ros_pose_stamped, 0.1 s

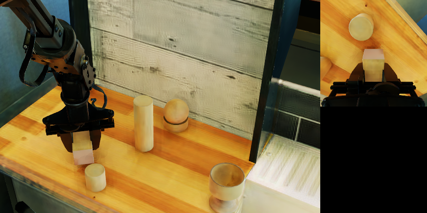R 312 169 29, 14 11 -98, -68 73 -1, 29. Camera -100 -238 524, 67 43 -61, 54 -84 0
pose: {position: {x: 0.3121, y: 0.1692, z: 0.0290}, orientation: {x: -0.363, y: 0.928, z: 0.026, w: 0.084}}
gripper: {position: 0.0288}

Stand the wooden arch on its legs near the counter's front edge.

pose: {position: {x: 0.3091, y: 0.1674, z: 0.0209}, orientation: {x: -0.357, y: 0.931, z: 0.028, w: 0.075}}
gripper: {position: 0.0223}
